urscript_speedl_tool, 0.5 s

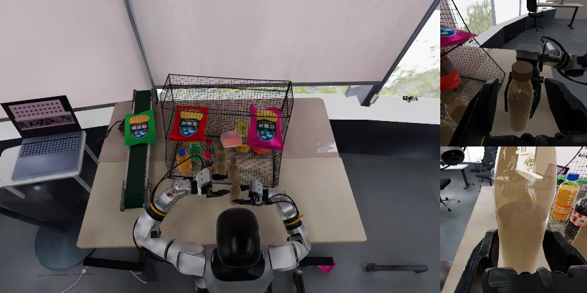R 44 973 414, -98 18 8, 8 1 100, 42. L 14 868 411, 97 17 17, 17 -1 -98, 49. Camera 1129, -1 83 55, 100 1 0

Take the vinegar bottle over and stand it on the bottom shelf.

speedl(in_tool([0.002, 0.000, -0.001, 0.00, 0.00, -0.01]), a=5) # right
rq_move(255) # right
speedl(in_tool([-0.002, 0.004, 0.065, 0.00, 0.00, 0.00]), a=5) # left
rq_move(102) # left
